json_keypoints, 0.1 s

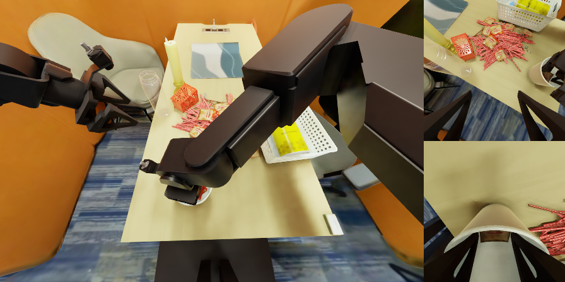R 308 75 59, 0 1 -100, 97 -24 0, 57. L 464 226 187, 29 -55 -79, -88 -47 1, 82. Base. Camera 221 24 443, 51 -2 -86, -2 -100 1
{"right": {"points": [307.6, 73.8, 179.5, 270.4, 84.2, 59.5, 344.9, 65.5, 59.4]}, "left": {"points": [429.2, 291.9, 281.2, 418.8, 202.4, 187.1, 508.5, 250.3, 186.5]}, "base": [0.0, 0.0, 0.000]}

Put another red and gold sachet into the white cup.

{"right": {"points": [310.1, 71.6, 178.7, 268.4, 83.0, 58.7, 352.2, 60.8, 58.8]}, "left": {"points": [429.2, 291.6, 281.3, 418.9, 202.1, 187.1, 508.4, 250.0, 186.6]}, "base": [0.0, 0.0, 0.001]}
